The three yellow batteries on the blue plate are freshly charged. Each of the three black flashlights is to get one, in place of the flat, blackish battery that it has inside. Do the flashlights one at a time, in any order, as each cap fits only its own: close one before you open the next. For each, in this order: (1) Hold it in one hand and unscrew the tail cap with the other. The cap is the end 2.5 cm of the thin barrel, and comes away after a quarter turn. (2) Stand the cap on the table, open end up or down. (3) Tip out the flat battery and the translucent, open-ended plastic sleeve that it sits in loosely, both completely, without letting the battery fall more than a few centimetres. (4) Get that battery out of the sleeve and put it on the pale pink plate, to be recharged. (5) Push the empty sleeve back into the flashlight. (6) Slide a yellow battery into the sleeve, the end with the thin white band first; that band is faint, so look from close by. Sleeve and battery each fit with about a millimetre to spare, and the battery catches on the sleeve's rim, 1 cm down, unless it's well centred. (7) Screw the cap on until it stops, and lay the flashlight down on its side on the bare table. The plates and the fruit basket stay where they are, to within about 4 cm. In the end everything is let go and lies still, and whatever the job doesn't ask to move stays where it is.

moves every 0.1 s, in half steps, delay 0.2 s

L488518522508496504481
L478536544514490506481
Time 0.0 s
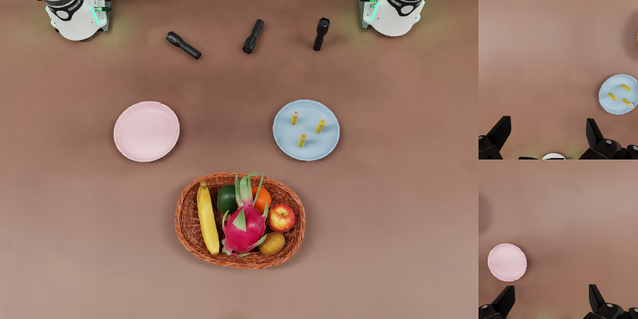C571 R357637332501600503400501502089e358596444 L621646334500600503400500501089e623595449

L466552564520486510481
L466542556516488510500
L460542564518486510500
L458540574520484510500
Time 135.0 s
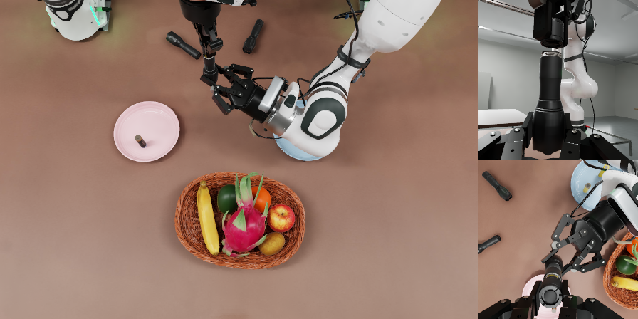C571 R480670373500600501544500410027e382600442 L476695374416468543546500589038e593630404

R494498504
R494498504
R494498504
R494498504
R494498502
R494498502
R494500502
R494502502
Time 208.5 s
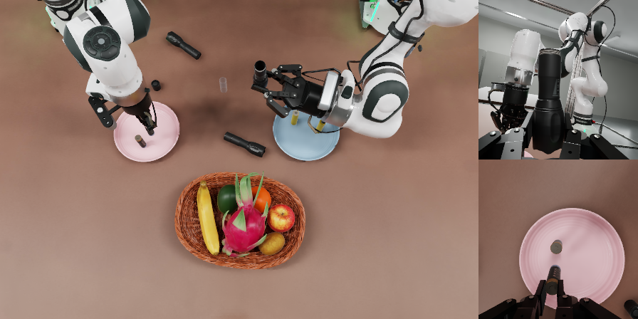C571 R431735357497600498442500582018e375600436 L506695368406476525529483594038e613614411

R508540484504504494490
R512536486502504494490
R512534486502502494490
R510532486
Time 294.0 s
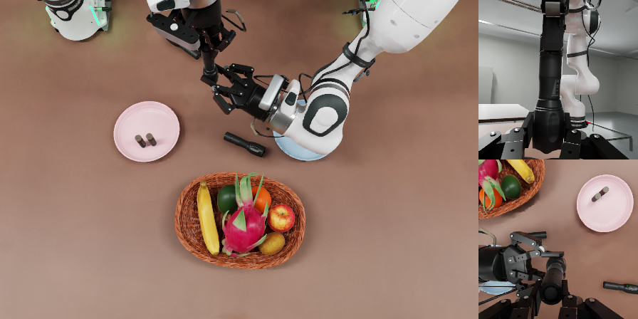C571 R479674373500600500412500548027e383600445 L476695374414472542544499590038e599629402

R498504498 L498496500
L498496502
L498496502
L498496502
L498496502
L500496504
L500496504
R500504500500500502531 L500496504
R500504500500500502531 L500496504
R500504500500500502531 L500496504
R502500500500498500521 L500504502
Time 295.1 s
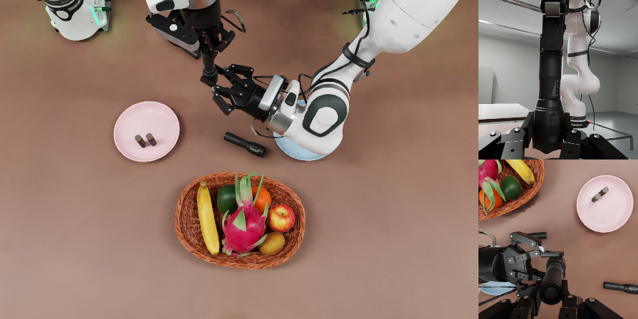C571 R479675373500600500413500549032e383600445 L476695374414471542544499590037e599629402

R510490500498496498507 L504516498
R512486500 L506520498
R510486502 L506520498
R508488502 L506518498
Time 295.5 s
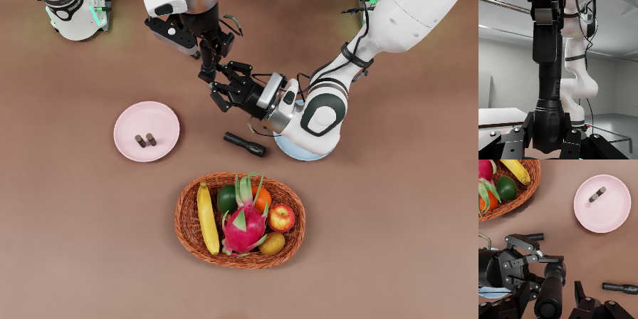C571 R478676373499600501413499550058e383600445 L475693374415470543545500589037e599629402

R506488502 L506514500
R502492500 L504508500
R498496500
R496500500
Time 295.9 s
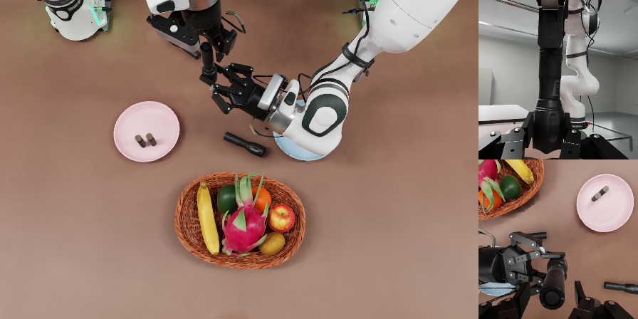C571 R479675373500600500413500549058e383600445 L476695374414471543545499589037e599629402

R494472500
R494442500
R496428500
R496414498
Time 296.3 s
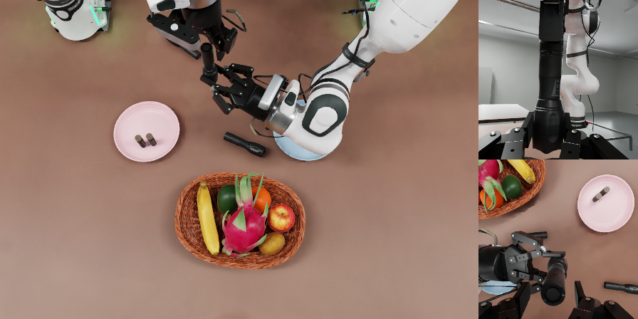C571 R479673373500600500412500548058e383600445 L476695374414472543545499589037e599629402

R496408498
R496420498
R498448496
R500476494
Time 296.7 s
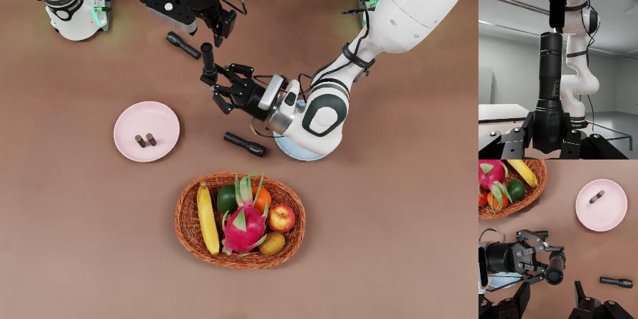C571 R479661374500600500412501548058e383600445 L476695374414472543545499589037e599629402

R500498494 L522514486498498488490
R500508494 L544528472494496476490
R500510494 L554530468492496472490
R500510494 L570530462492496466490
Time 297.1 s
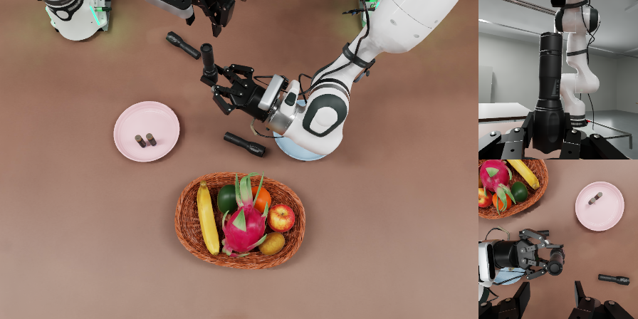C571 R479655374501600499412501548058e383600445 L476697373413474543544499590037e599628402

R502508492 L574530462492494462490
R502506494 L564528470494494466490
R502500494 L566530472494494464490
R502498496 L568534472492494462490
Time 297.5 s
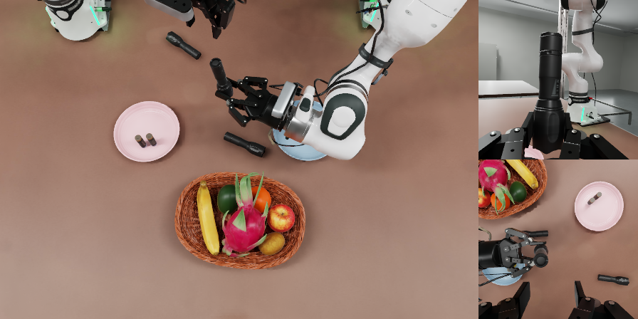C571 R479656374500600500412500548058e383600445 L486703367409491542542498591037e602624404

R500496498 L560532476494494466490
L564532472494494466490
L568534470494494464490
L560532472494494468490
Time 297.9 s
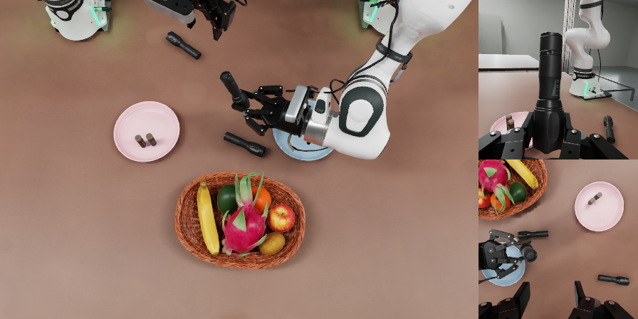C571 R479656373500600500412500548058e384600444 L495708361408509539538496592037e605618409

L562532470494494466490
L564536470494494464490
L556532474494494466490
L558534472494494466490
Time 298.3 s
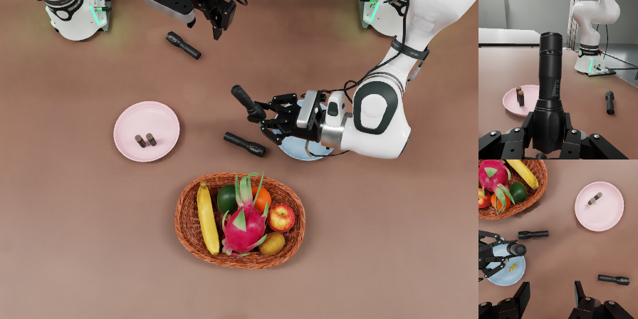C571 R479656373500600500412500548058e384600444 L505714355410527535535494594037e606615412

L562536472494494462490
L554534476494494466490
L558534474494492466490
L560536472494492464490
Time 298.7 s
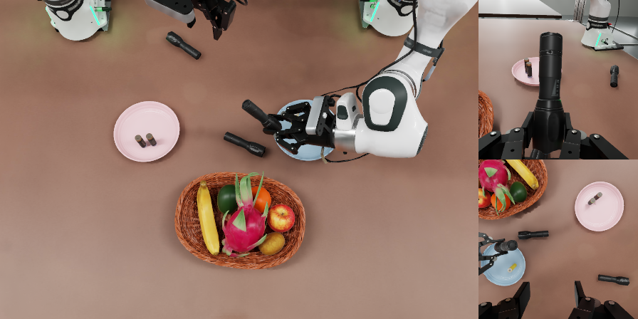C571 R479656373500600500412500548058e384600444 L515720349416544531531493595037e607612415

L554534478494494466490
L558534474494494466490
L562538472494492464490
L554534476494492468490
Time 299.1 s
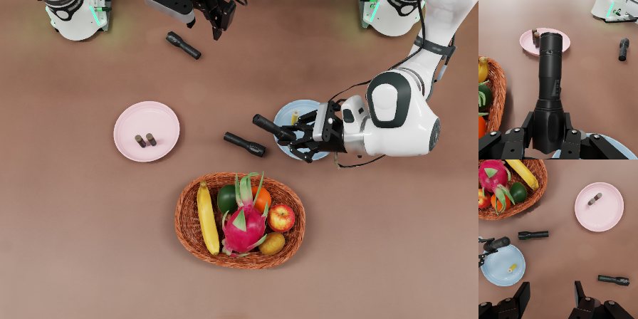C571 R479656373500600500412500548058e384600444 L525726343424560525527493596037e607611416

L558536474494492466490
L562538474492494464490
L556534476494494466490
L558536474494492466490
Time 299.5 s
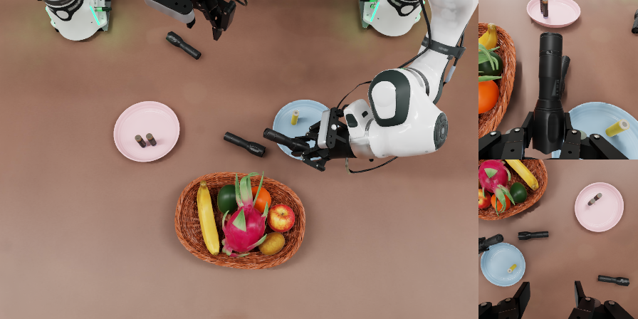C571 R479656373500600500412500548058e384600444 L534731338435574520523494597037e606610417

L560538470494492464490
L554536474494492468490
L556542472494492466490
L562548468492492464490
